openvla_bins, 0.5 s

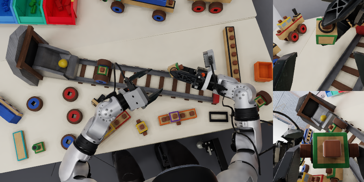R 115 -62 718, -94 -31 13, 23 -31 92, 57. L 53 -30 697, 81 -52 26, 49 85 18, 61. Camera 822, 0 -23 -97

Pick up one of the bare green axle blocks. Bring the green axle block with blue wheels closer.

125 129 125 130 117 124 52 135 128 129 136 128 135 191
